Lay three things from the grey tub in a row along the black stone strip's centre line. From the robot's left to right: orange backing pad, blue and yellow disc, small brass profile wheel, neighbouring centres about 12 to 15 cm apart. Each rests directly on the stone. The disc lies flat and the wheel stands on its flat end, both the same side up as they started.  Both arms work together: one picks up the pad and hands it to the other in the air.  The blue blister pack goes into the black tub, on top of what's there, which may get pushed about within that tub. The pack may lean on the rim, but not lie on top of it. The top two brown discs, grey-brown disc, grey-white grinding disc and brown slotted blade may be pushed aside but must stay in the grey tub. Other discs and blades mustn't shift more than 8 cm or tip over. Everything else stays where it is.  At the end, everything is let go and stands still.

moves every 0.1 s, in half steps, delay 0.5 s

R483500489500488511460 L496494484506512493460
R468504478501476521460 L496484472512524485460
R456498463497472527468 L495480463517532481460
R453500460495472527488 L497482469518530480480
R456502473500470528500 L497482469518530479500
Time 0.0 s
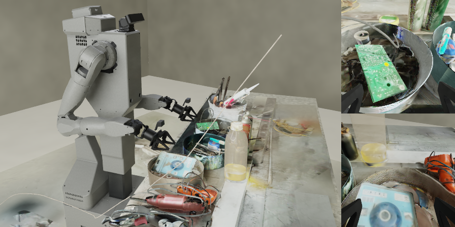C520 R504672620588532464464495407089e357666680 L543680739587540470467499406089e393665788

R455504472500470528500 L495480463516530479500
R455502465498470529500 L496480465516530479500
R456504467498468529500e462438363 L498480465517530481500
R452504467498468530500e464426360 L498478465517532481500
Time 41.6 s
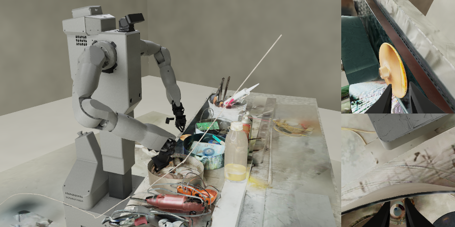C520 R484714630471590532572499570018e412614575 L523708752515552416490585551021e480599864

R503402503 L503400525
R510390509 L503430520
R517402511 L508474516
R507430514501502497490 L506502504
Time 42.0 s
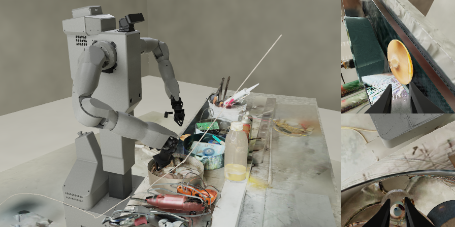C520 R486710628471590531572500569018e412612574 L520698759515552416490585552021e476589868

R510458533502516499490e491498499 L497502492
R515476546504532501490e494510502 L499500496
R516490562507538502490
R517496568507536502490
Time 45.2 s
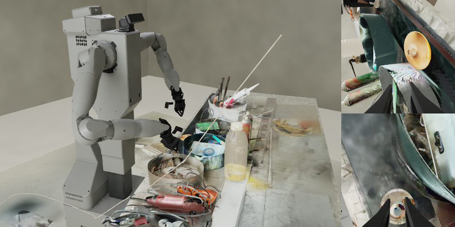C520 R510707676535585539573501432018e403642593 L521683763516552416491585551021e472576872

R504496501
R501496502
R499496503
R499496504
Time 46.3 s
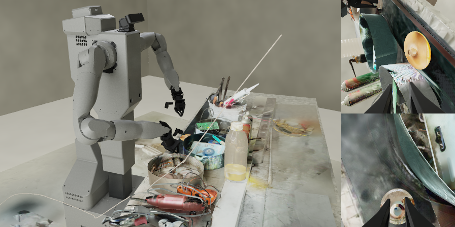C520 R511710676536585539573500432018e405641592 L521683763516552416491585551021e472576872

R500508500
R500506500
R500504500
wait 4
R499502498500500500519
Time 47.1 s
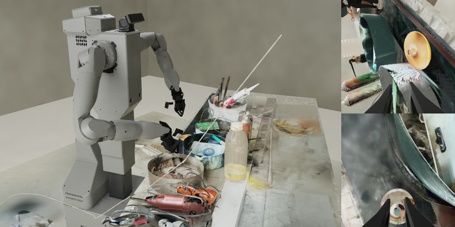C520 R511710676536584540573500432018e405641592 L521683763516552416491585551021e472576872

R499502498500500500519
R499502498500500500517
hold
hold
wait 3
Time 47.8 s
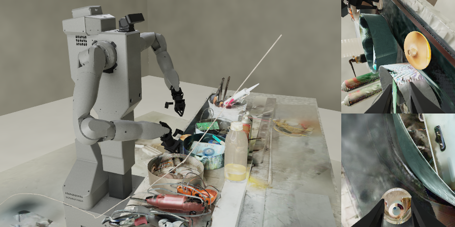C520 R511710676536584539573500432034e405641592 L521683763516552416491585551021e472576872

hold
R497472497
R493446494
R494416485495500498500
R498408467489500498500
R502402452484500497500e507444455
R502402448483500495500e513430448
R506426434479500495500
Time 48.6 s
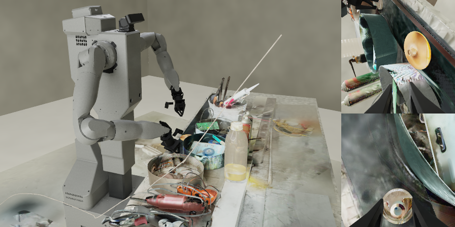C520 R510708677536584540573501432035e405640591 L521683763516552416491585551021e472576872

R505452421477500496500
R502472431480500499500
R505480421480500497500e500434464
R508484416479500495500
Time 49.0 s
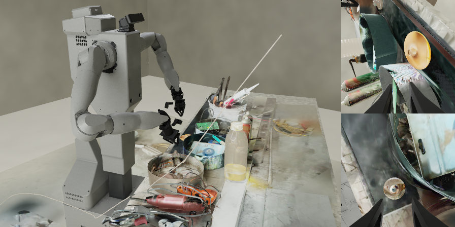C520 R509691671537586535573496432035e405633585 L521683763516552416491585551021e472576872

R506490412479500495500
R499498417480500497500
R496502419480500499500
R499500417480502497500e485456482
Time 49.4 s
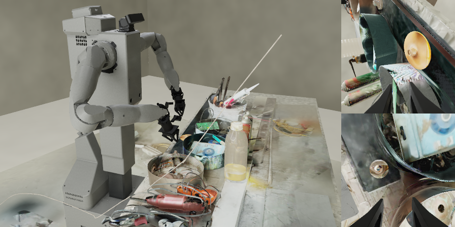C520 R508684660537590524574487434035e406620577 L521683763516552416491585551021e472576872

R502498414480502497500e485456482
R506492412479500495500
R509490414479500495500
R503496416480500497500
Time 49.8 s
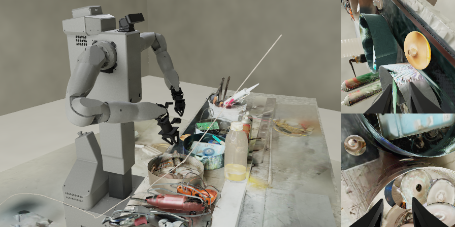C520 R508683645540591512574476437035e404611573 L521683763516552416491585551021e472576872

R498502418480500499500
R498502418480502497500
R501500416480502497500
R502502418480500497500
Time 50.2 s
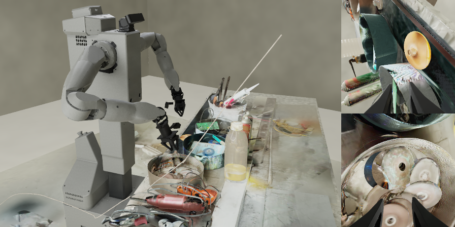C520 R508683630542591500573466441035e401605570 L521683763516552416491585551021e472576872

R501504423482500496500
R511520432484500497500
R517536443487500498500
R520538454491502499500
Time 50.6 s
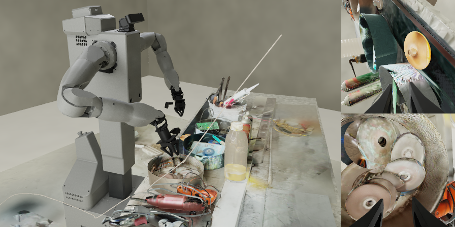C520 R508684615543589488573457447035e397600568 L521683763516552416491585551021e472576872

R522536479
R520534491497498499500
R518530496
R512526493
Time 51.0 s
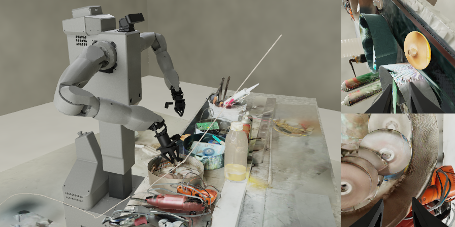C520 R509687600545586477572450452035e395598568 L521683763516552416491585551021e472576872

R511522494
R509518495498500501500
R507516495
R508514497
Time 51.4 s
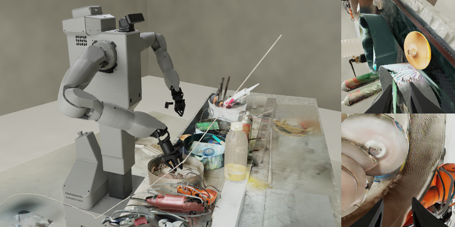C520 R512693595545585474572448454035e398601569 L521683763516552416491585551021e472576872

R508514497
R507514495497500499500
R506510498
R500506500
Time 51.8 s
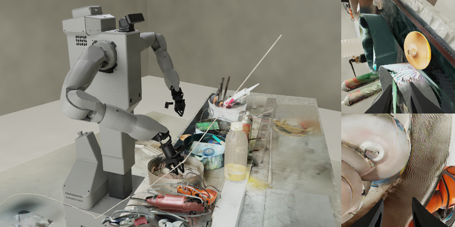C520 R514697594545585474572448454035e400603569 L521683763516552416491585551021e472576872

hold
hold
hold
R510520492498500501465
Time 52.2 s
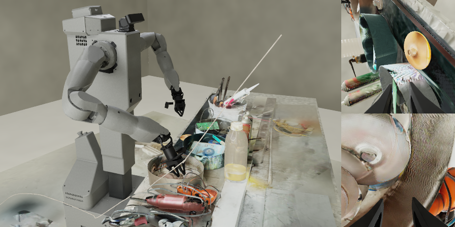C520 R516699593545585473571447454035e402604570 L521683763516552416491585551021e472576872

R520540484498500501465
R525550482500500500478
R523548487
R518538491
R514530493
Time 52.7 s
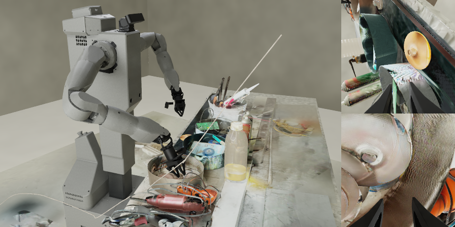C520 R516700593545585473572447454029e403605570 L521683763516552416491585551021e472576872

R508522504
R502516510
R493508522e496516506
R487504528e491516505
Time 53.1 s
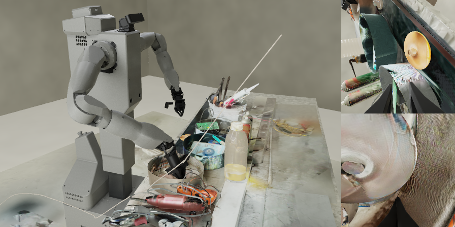C520 R520708589546585473572447455000e407609572 L521683763516552416491585551021e472576872

R480506533
R480504537
R481502535
R485498533
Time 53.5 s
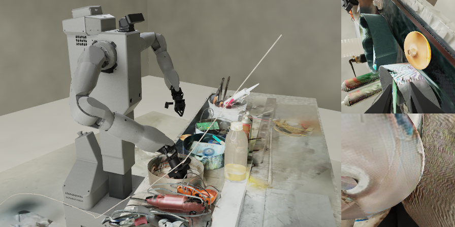C520 R522712590546584472571446455000e408611573 L521683763516552416491585551021e472576872

R484500531
R483502530
R487498498
R489496470
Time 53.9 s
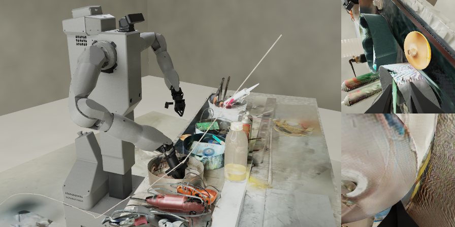C520 R519712595546584472571446455000e407613574 L521683763516552416491585551021e472576872

R489496457503502501500
R488494449
R488498455501504502500
R487500471501506504500
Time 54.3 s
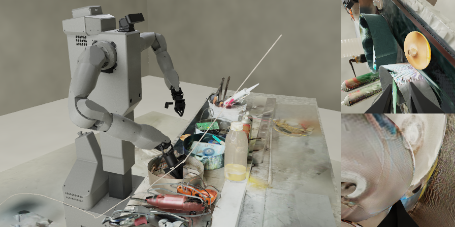C520 R517712600546584471571446456000e406614574 L521683763516552416491585551021e472576872

R487502481501506504500
R487504488503506501500
R487504488503506501500
R484506487501506502500
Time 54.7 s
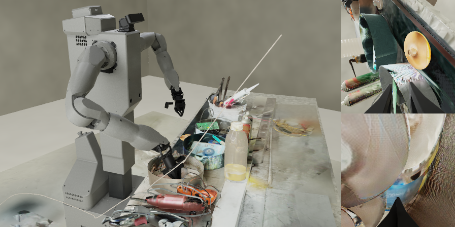C520 R514712594546585473572447455000e403612573 L521683763516552416491585551021e472576872

R484506487
R487506488501504502500
R490502489
R495500491
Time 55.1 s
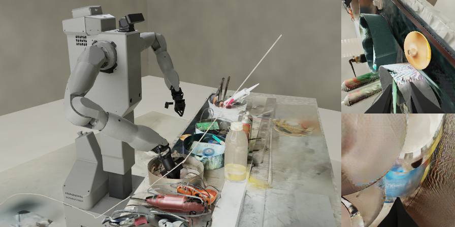C520 R512712591544586473571449452000e402611572 L521683763516552416491585551021e472576872

R499498496
hold
hold
R495504498503504503500
